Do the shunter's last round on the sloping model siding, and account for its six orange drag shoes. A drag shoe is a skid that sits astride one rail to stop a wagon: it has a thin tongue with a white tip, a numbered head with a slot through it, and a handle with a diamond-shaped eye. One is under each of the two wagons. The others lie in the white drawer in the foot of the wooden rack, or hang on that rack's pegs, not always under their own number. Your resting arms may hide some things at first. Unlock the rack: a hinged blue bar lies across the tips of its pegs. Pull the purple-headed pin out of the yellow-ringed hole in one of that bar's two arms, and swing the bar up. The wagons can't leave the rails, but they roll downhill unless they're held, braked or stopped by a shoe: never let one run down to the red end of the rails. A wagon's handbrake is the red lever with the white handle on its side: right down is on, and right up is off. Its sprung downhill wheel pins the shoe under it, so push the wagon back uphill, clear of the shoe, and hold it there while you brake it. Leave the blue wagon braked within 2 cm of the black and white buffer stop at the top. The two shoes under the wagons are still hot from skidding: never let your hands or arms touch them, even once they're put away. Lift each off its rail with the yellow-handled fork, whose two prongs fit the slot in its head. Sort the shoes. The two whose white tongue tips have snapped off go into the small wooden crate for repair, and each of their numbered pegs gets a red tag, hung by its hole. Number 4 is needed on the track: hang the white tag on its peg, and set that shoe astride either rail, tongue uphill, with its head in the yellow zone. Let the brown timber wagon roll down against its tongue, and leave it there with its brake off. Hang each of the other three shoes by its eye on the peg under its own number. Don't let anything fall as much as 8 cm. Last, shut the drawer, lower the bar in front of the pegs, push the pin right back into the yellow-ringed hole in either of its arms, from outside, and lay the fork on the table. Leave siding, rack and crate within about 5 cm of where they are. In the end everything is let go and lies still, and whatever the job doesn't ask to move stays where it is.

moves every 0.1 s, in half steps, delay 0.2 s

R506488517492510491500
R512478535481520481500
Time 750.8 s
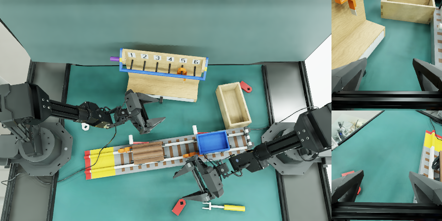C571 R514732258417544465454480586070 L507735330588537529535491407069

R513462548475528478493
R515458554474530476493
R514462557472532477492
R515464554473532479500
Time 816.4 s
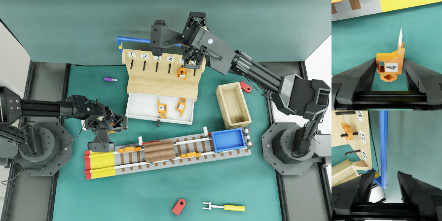C571 R523676366512588547510452587034 L448757316499600502400499497036

hold
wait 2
L500508500510500501490
L500514500519498500490
L500518500523502500490
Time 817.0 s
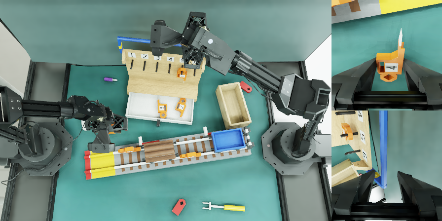C571 R523676366512588547510452587034 L448758316498600504400499496036

L498518501522504501490
L499516503522504501490
L499516503522502501490
L501514502519504500490
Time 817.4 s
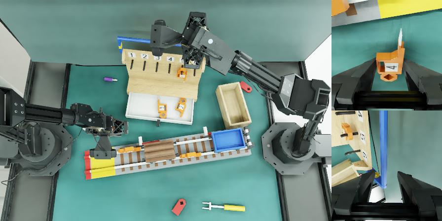C571 R523676366512588547510452587034 L448761316498599517400499496036

L501508502512504500490
L499504503
L499504503
L498504501
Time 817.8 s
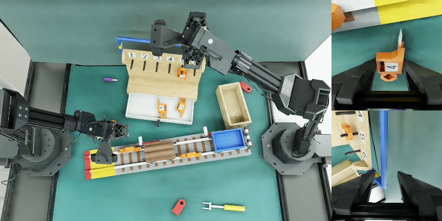C571 R523676366512588547510452587034 L449762316499597525400500497036

L497504502
L498504501
L498504501
L498504501
L498504501
L498504501
L497504502
L498504501498500501514
L498504501498500501511
L497504499498500501509
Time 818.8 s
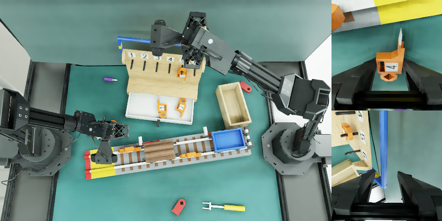C571 R523676366512588547510452587034 L449762316499597525400500497040

L498504501
L498504501
L498504501
L497494499
L498484497
L500476496
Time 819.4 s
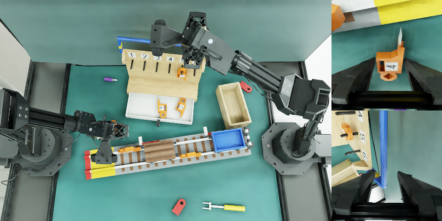C571 R523676366512588547510452587034 L449762316499597525400500497044

L501468494
L508448490501496497500
L513432490502492496500
L516446495503478498505
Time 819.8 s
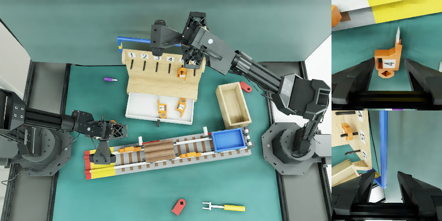C571 R523676366512588547510452587034 L447758315496597525400497495044

L515466502503464498505
L516482507503458498507
L516488507502458499505
L514490508503458501507
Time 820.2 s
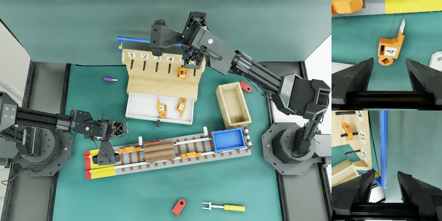C571 R523676366512588547510452587034 L448752314491596526403497477049

L515490509503456501505
L515490512503456501506
L515492512503454501505
L515492512503454501507
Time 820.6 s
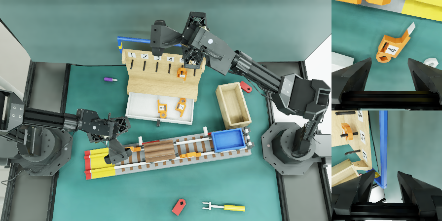C571 R523676366512588547510452587034 L450751314482595524414497449057

L515490512503456501505
L515490512502456499506
L515490512502456499505
L516490511503454498506
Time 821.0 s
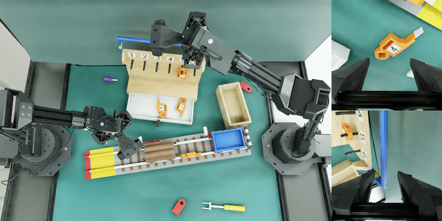C571 R523676366512588547510452587034 L451751314475595520429497430062

L516490511504454500505
L516488511503454501500
L515488512503456501500
L513488513502456499500
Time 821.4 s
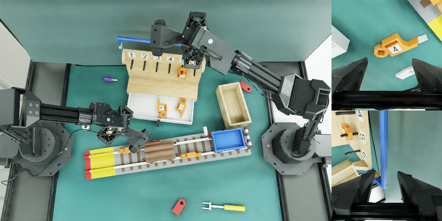C571 R523676366512588547510452587034 L453750314468594514454498411067

L516490511503456498500
L515490512503454501500
L516488511502454499500
L512494511502458499500
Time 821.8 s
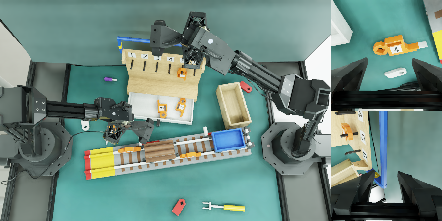C571 R523676366512588547510452587034 L455750315464593508477499403067

L512498511503460498500
L506506510503476498500
L504512510501488497500
L501514506
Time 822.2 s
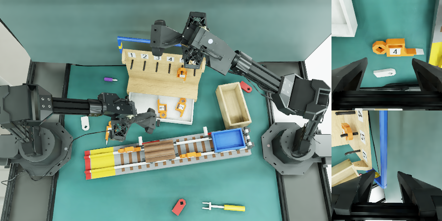C571 R523676366512588547510452587034 L456751316462593501500501400067

L497514507
L494512506
L494512506
L494512506
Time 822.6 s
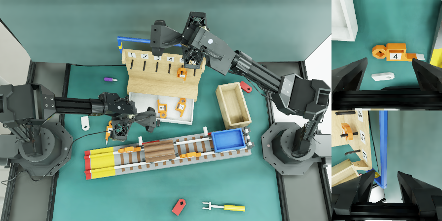C571 R523676366512588547510452587034 L456754316463593500501501400067

L497508507
L497504507
L500498507
L499498506
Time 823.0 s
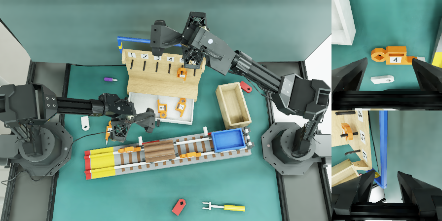C571 R523676366512588547510452587034 L456756316463593500501500400067

L500498507
L500498507
L499498506
L500496504
hold
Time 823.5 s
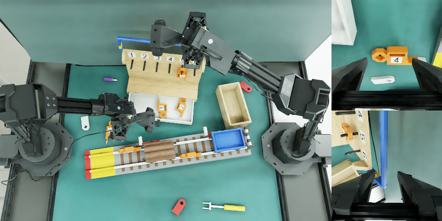C571 R523676366512588547510452587034 L455756316463593500502500400067

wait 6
L496508498500502500500
L491516496500504500500
L491516496
L492518495
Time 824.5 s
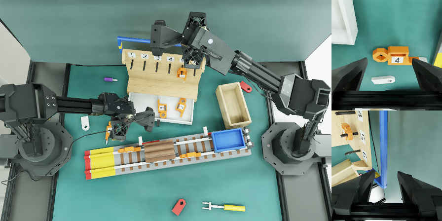C571 R523676366512588547510452587034 L455757316464593500502501400067

L493518497
L491520496
L491522496
L489524497
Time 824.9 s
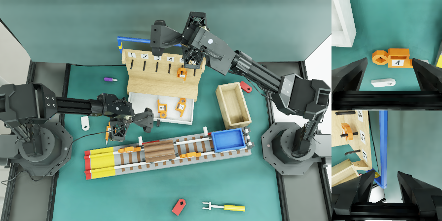C571 R523676366512588547510452587034 L454758316465594501501501400067

L489526497
L491520496
L492514498
L493510497
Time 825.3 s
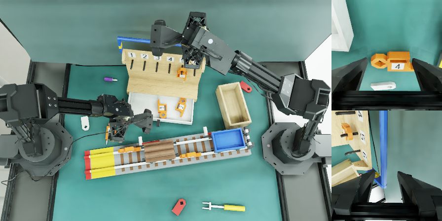C571 R523676366512588547510452587034 L454760316465594501501501400067

L494510499
L494510499
L492512498
L496506498
L497504499
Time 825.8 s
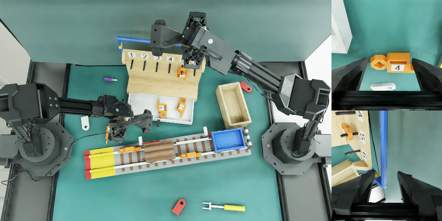C571 R523676366512588547510452587034 L453761316464593501501501400067

hold
hold
hold
hold
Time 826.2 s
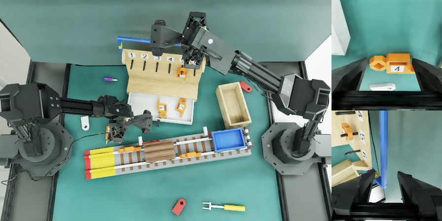C571 R523676366512588547510452587034 L453762316463593500501501400067

L500500500500500500460
L500500500500500500460
L500500500500500500460
L499500498500500500460
L500500500500500500460
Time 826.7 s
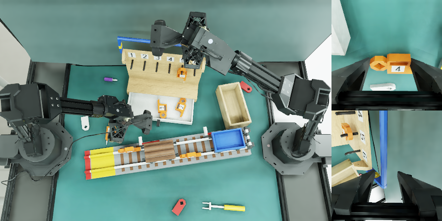C571 R523676366512588547510452587034 L453762316463593500501501400059

L499466498503500498490
L496432498504496495490
L488424496514488484490
L480434491521478477490
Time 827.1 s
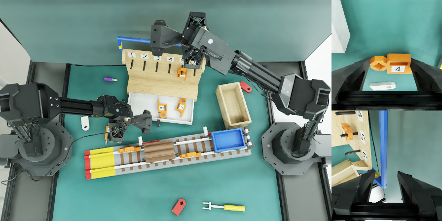C571 R523676366512588547510452587034 L452756316464593501503503400059

L476450489526476474490
L477456486527476471490
L480458487527476471490
L480460487527476471490
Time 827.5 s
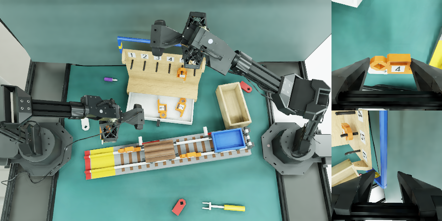C571 R523676366512588547510452587034 L448749315475596510519515403059

L482466486527476471490
L482470486528476473490
L483472484526476474490
L485472483526476474490
